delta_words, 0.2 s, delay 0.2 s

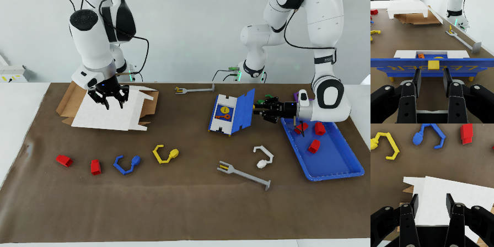R -253 644 534, -1 100 -1, -99 -1 -11, 49. L 342 768 629, -91 30 27, 28 -1 96, 35. Camera 876, 2 82 58, 100 -2 0

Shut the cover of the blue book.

R right 0 close 1 L left 12 up 4 away 8 tipnear 1 ccw 1 tipright 2 close 3
